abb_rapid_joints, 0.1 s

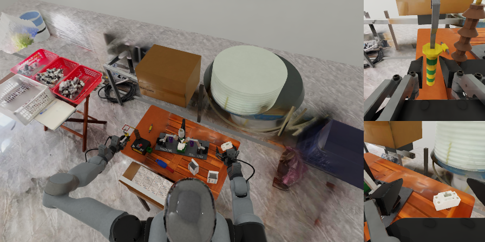R joints -76 80 33 115 7 -24 -9, 542 -217 144, 95 14 -26, 15 -99 1, 98. L joints 155 24 -73 -75 -95 -32 16, 624 416 103, 86 -40 -33, -42 -91 0, 28. Camera -110 4 1338, 57 3 -82, 3 -100 -2
T_ROB_R: MoveAbsJ [-76.0,79.6,32.6,114.9,6.9,-24.0,-8.6], vmax, fine, tool0;
T_ROB_R: g_MoveTo 98.4;
T_ROB_L: MoveAbsJ [154.6,24.1,-73.3,-74.7,-95.2,-31.8,16.2], vmax, fine, tool0;
T_ROB_L: g_MoveTo 28.4;

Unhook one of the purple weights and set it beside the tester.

T_ROB_L: g_MoveTo 34.3;
